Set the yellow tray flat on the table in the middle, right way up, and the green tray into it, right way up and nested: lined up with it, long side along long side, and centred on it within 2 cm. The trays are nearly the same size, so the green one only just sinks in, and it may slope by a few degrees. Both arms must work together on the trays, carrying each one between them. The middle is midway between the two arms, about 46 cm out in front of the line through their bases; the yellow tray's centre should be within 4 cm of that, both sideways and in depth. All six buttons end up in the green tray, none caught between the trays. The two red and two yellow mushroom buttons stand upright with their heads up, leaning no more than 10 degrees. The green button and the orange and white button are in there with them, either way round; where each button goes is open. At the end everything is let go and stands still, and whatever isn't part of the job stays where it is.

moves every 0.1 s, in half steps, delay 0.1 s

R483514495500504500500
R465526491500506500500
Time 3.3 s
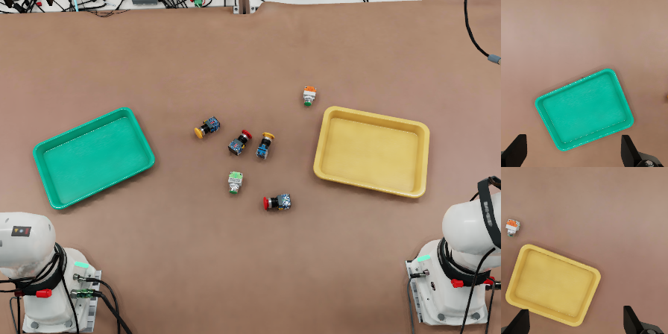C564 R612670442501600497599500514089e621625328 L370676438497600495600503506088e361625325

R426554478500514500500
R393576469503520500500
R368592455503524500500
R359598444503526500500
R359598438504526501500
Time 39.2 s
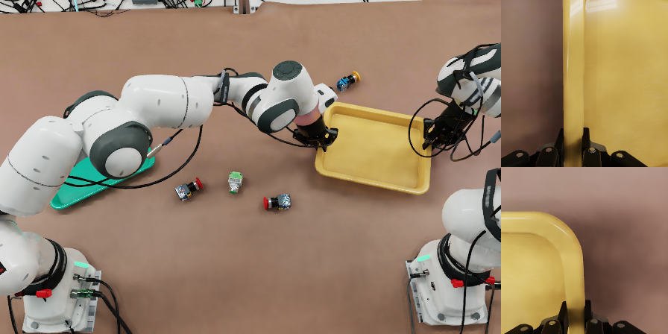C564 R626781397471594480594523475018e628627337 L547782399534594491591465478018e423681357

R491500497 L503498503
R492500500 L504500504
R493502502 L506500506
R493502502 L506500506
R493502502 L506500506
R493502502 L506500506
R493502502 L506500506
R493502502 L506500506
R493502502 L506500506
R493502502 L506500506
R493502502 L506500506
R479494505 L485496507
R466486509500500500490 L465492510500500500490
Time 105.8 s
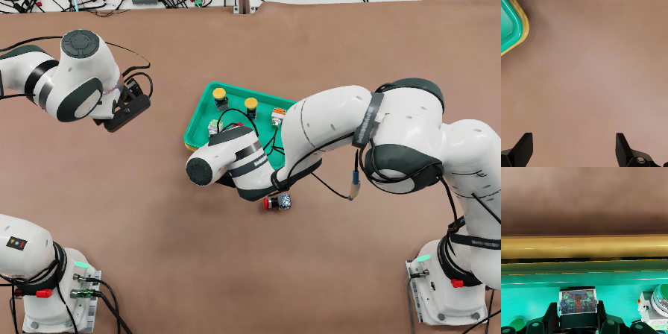C564 R486780410523573565406501533042e562659340 L406740407491598519423505437079e362624298

R497508500497500503539
R497508500497500503531
R491494486497500503517
R488478472
R481452448
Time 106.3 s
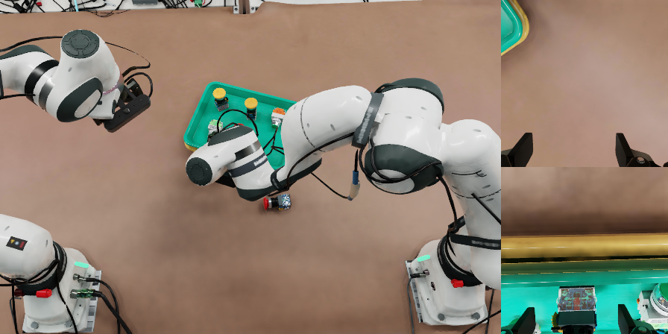C564 R485779410523573565406500533081e562658340 L406740407491598519423505437079e362624298

R478428428
R479408413
R483400405494502500500
R506418394487520502500
R530444386483540503500
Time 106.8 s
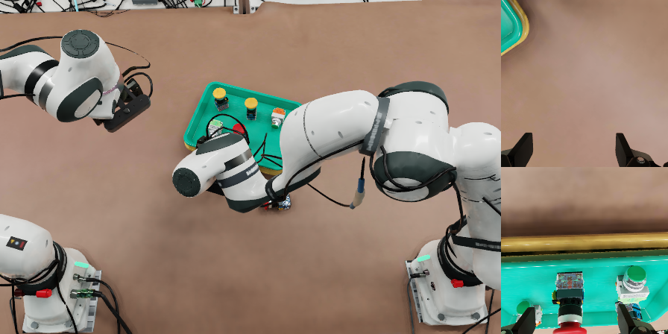C564 R480764395524573564407498537080e563655334 L406740407491598519423505437079e362624298

R558484383480568503500
R573516384480588503500
R580538386487600499500
R578552389491604494500
R572558389500604486500
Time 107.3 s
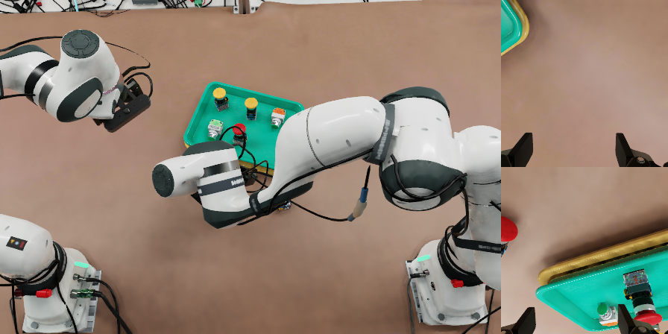C564 R495765374554575538442501582080e561657332 L406740407491598519423505437079e362624298

R568560387505604480500
R551550405507584479500
R536540423508568480500
R515524450503542489500
R502512469497524494500
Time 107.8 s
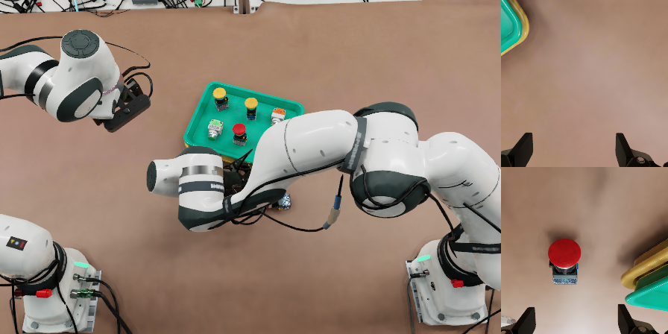C564 R506773361574565514483498599080e554667333 L406740407491598519423505437079e362624298

R494502480494512500500
R494496483493508502500
R494494483493506502500
R495496482493506502500
R497498486493504502500
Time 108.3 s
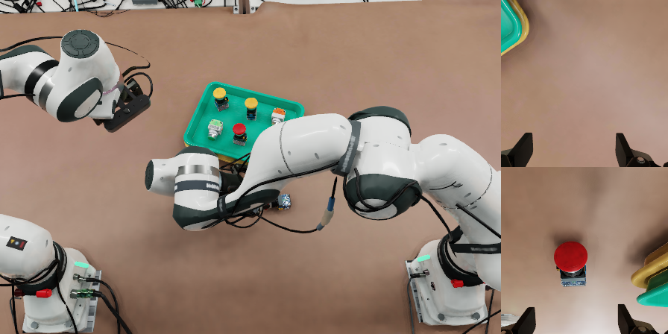C564 R505773359575565511488498599080e553670333 L406740407491598519423505437079e362624298

R498500493
hold
hold
hold
hold
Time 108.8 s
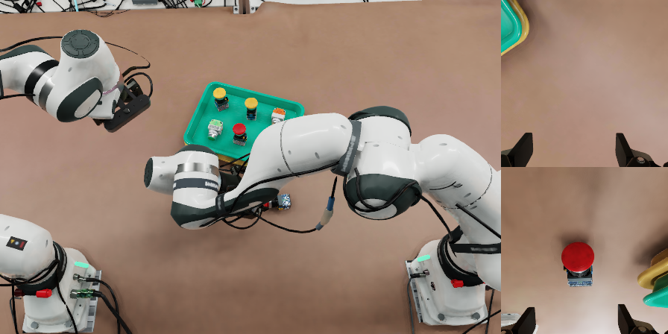C564 R505773358575565508489500599080e553670334 L406740407491598519423505437079e362624298

hold
R525536502
R551572505
R571594507
R586602509
R578578509
R564552506
R543526505
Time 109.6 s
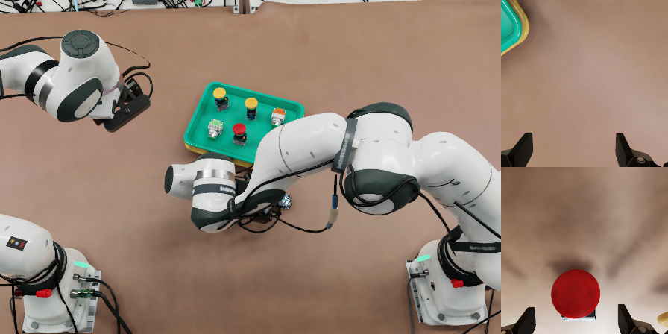C564 R517790359576564506489503599080e554670336 L406740407491598519423505437079e362624298

R527510504507498504500
R518498504507496504500
R514494503507496504500
R513492504507496504500
R513492504507496504500
